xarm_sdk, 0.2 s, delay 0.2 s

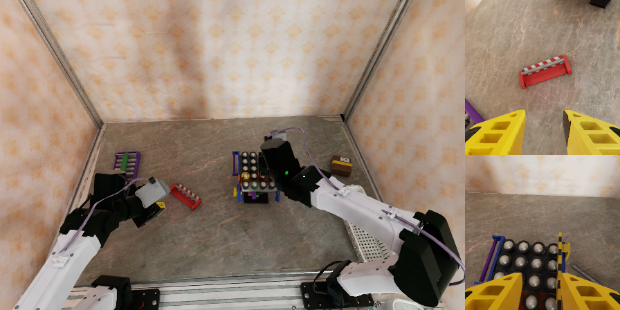R 361 -136 224, 85 1 -52, 3 -100 4, 32. L 247 214 169, 58 -42 -70, -77 -58 -29, 33. Camera -119 16 833, 62 -4 -78, -5 -100 2
right.set_servo_cartesian([361.0, -136.2, 223.6, 176.1, -58.4, 5.4])
right.set_gripper_position(289)
left.set_servo_cartesian([247.2, 213.6, 168.9, -157.9, -40.7, -67.8])
left.set_gripper_position(301)

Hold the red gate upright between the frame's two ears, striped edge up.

right.set_servo_cartesian([365.8, -67.2, 226.8, 172.5, -50.8, 20.5])
right.set_gripper_position(294)
left.set_servo_cartesian([238.8, 233.3, 168.7, -169.7, -33.4, -47.8])
